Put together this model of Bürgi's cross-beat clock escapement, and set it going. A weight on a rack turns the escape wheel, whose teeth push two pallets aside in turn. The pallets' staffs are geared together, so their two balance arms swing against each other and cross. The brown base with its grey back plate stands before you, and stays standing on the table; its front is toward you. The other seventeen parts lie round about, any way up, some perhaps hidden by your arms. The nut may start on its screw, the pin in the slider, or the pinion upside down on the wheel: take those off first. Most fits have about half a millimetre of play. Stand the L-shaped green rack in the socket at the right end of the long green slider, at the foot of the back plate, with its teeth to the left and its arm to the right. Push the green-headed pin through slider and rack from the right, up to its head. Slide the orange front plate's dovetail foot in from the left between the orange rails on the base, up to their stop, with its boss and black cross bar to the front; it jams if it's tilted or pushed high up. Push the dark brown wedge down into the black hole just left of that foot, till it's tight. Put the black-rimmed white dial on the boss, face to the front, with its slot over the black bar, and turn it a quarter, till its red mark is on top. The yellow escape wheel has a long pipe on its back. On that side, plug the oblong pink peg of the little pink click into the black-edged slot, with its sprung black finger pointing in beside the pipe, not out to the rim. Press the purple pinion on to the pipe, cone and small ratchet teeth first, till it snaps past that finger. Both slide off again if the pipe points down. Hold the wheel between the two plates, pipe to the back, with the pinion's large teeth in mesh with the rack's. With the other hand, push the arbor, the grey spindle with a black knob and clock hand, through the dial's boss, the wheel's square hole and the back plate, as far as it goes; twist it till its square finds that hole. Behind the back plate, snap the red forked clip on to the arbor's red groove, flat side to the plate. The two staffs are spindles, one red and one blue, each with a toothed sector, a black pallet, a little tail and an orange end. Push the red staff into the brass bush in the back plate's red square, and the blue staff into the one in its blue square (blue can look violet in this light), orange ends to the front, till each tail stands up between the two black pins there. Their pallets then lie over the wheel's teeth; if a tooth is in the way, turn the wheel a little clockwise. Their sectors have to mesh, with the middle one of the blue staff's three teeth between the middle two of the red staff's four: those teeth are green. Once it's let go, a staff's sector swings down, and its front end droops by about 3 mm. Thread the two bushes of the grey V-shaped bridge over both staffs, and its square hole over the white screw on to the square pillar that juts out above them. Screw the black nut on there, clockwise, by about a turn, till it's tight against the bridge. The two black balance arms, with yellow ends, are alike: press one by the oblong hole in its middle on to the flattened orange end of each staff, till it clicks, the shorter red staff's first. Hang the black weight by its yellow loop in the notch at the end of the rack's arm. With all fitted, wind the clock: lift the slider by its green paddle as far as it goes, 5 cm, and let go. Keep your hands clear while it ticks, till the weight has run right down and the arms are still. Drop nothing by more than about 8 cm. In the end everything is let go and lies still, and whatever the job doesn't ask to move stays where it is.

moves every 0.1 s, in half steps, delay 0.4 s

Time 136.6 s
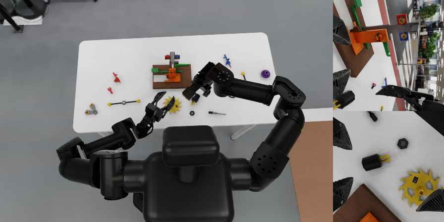C572 R541788368505599511425496566050e609704318 L501786365553525581584500446044e400735270

R489516489505488493500
R493506495
hold
hold
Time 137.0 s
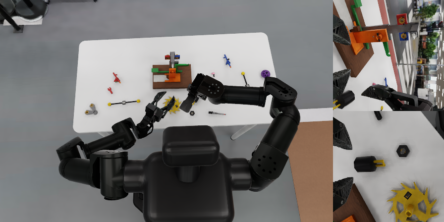C572 R538795365513597522413500550050e606705320 L502786365553525581584500446044e400735270

hold
R501524504
R503542508499500498500
R505544503
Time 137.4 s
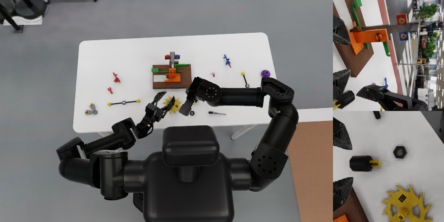C572 R537796364513597522413501549050e604706320 L502786365553525581584500446044e400735270

R502534506
R504528505499500498500
R502524503
R501520504
R502518503
